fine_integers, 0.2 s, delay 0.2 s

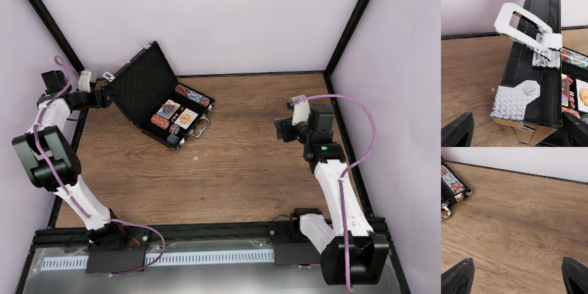R 322 -271 232, 83 23 -52, 26 -96 0, 70. L 497 364 187, 68 -48 -55, -37 -88 30, 69. Camera -162 -44 923, 49 -1 -87, -4 -100 -1
32223,-27083,23176,-26025,-3483,-14715,6962,49747,36409,18655,24177,-2936,11534,6866

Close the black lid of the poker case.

32214,-27072,23152,-26021,-3512,-14710,6980,50352,36080,19578,24040,-3285,11804,6774
